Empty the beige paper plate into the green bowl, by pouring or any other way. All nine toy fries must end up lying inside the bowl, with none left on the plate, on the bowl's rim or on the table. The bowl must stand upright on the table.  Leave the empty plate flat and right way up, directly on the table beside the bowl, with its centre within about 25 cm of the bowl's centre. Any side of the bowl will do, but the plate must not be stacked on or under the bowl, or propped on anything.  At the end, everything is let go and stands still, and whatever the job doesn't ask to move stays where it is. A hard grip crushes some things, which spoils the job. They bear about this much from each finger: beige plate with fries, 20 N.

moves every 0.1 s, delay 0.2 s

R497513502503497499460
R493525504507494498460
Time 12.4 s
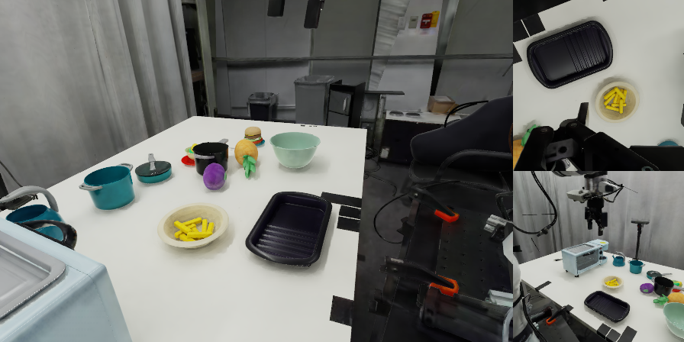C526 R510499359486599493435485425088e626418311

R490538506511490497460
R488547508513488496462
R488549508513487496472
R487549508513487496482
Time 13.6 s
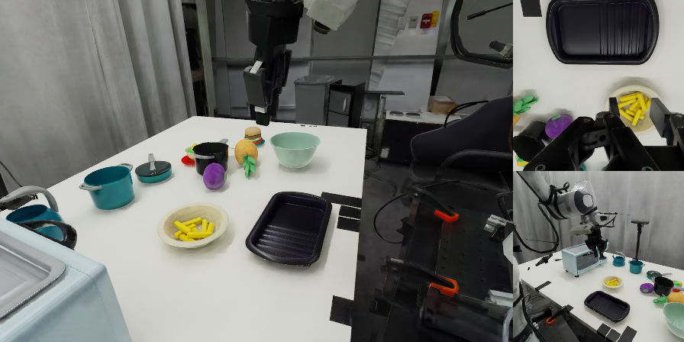C526 R499533361494597522461518409037e605415318

R472541496512489497500
R468539493512489497500
R465537492511490497500
R462536489511490498500
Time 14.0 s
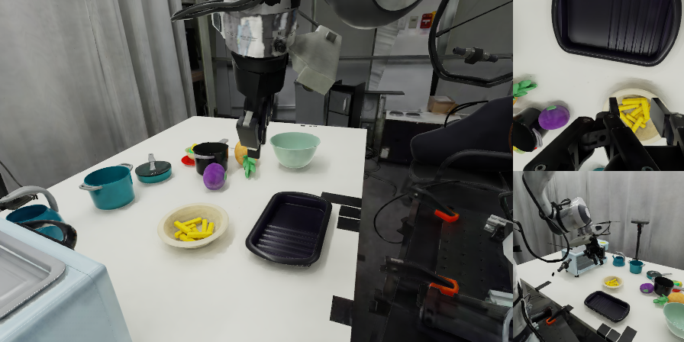C526 R495544360495594534472531409037e595416322

R460535487511490497500
R461533486512490496500
R460532484513490496500
R460533484514490496500
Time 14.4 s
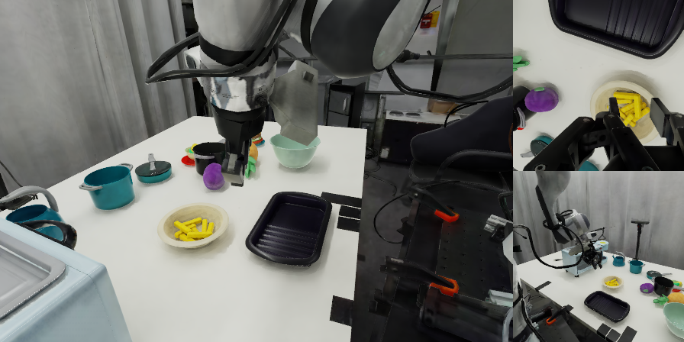C526 R486556356492589545486543411037e579420330

R461533485513490497500
R462536488513490497500
R464538492514490497500
R467538496513491497500
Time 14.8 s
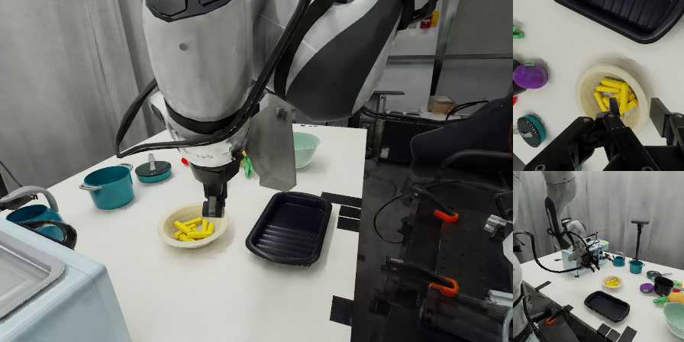C526 R478565351491584553497553415037e567426334

R473530499510494498500
R479526503509495499500
R483521508509495499500
R487518510508495500500
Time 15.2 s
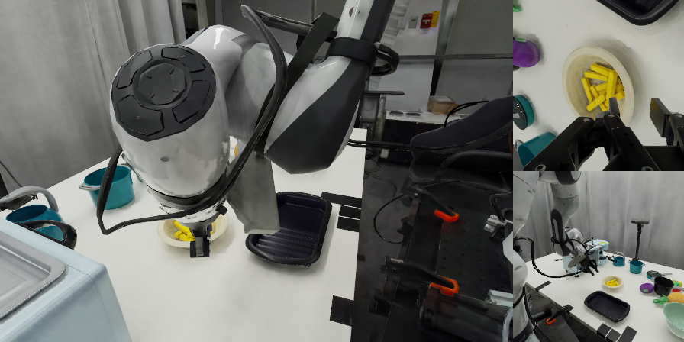C526 R470576347488578562508563422037e553437335

R489516509508496500500
R490513507507496500500
R491510506506497500500
R491508505505497501500
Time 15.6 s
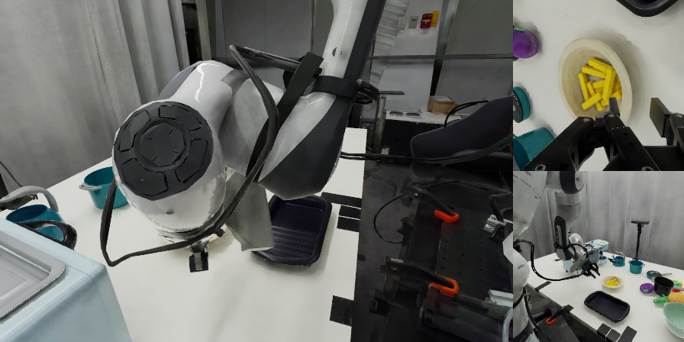C526 R467582349486574565513567427037e548442335

R492507505505497501500
R493507505505497501500
R493507505505498501500
R494504504505499501500
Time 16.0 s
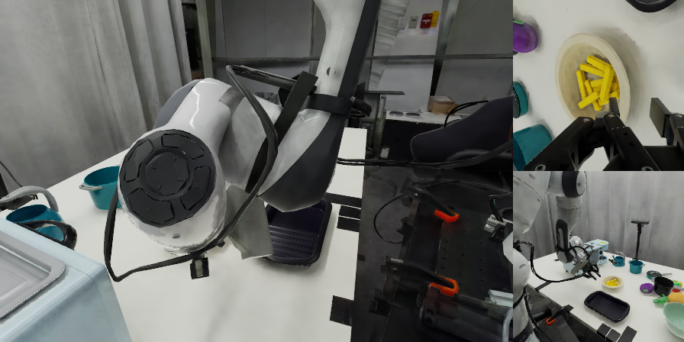C526 R466586350484573567516569429037e545445335

R494502503504499501500
R494499502503500501500
R495498503503500502500
R495498503503500502500
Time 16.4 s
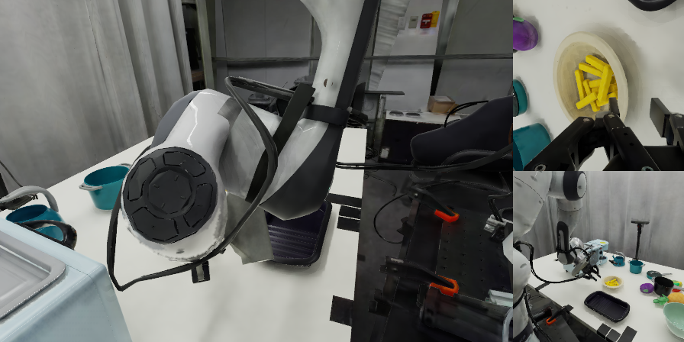C526 R466588350484571568517570431037e544446335

R496498503503500501500
R497499502
R498499501
hold
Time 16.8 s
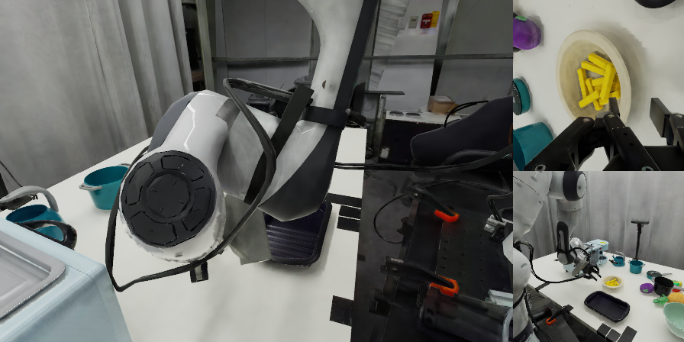C526 R465587351484570569517571432037e543447334

hold
hold
hold
hold
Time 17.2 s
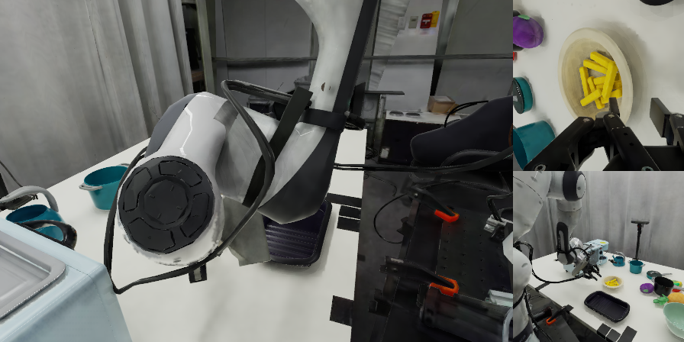C526 R465587351483569570517572433037e543447334

hold
R498504502
R496507505501500501500
R493513511
R491518515502500501500
R491520517
R492521517
R493516511
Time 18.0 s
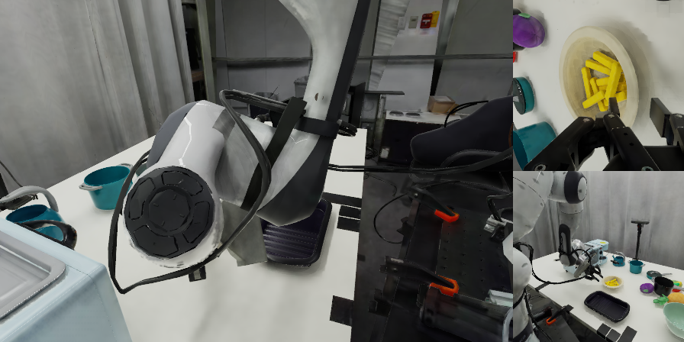C526 R463590355482568571516573434037e541450334

R494514509500500500477
R494511508500499500477
R495509506499499500480
R496509506499500500491
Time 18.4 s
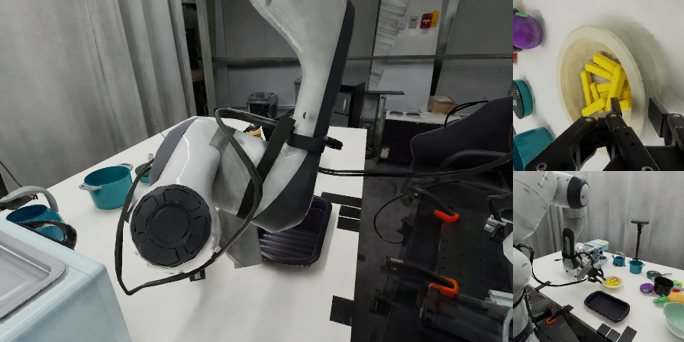C526 R462594359483566573516575435028e539454336

R497509505
R497508504
R497508504499499501500
R497508504
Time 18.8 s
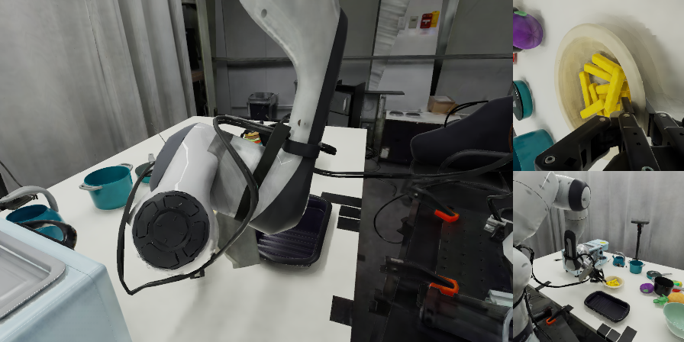C526 R461596362483566573516575436014e538456336

R497508503500499501500
R498508502
R498506501
R499505499
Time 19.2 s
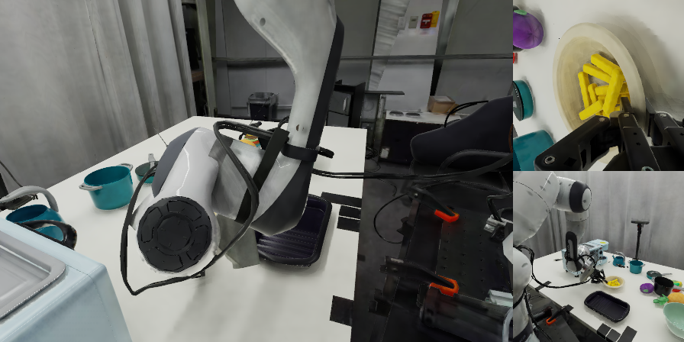C526 R460597364482565574516576437014e537457337

R499504498
R499504498
R499504498
R499504498
R500504498
R500503498
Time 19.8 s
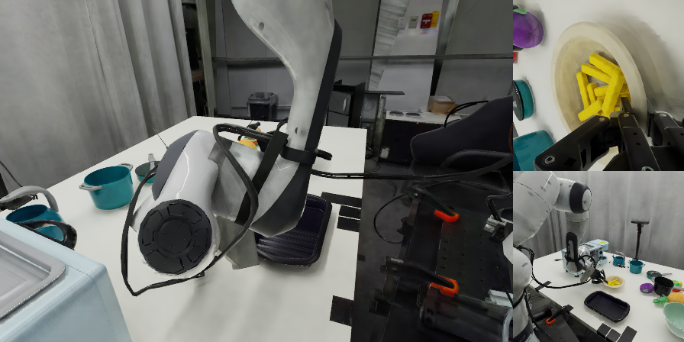C526 R460598364482564574516577438014e537458336

R500503498
R500503498
R500503497
R500502497
